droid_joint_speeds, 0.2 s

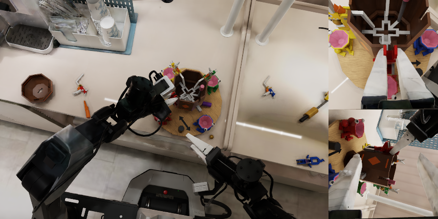R joints 39 98 -28 -48 17 -100, 288 -36 203, 52 78 -35, 19 29 94, 70. L joints -30 116 -74 -6 -14 9, 424 44 181, 53 -58 -62, -72 -69 2, 16. Camera 164 24 935, 27 5 -96, 17 -99 0

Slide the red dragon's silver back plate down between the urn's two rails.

[0.00, 0.00, 0.00, 0.00, 0.00, 0.00, 0.28, 0.00, 0.05, 0.12, -0.17, 0.00, 0.00, 1.00]
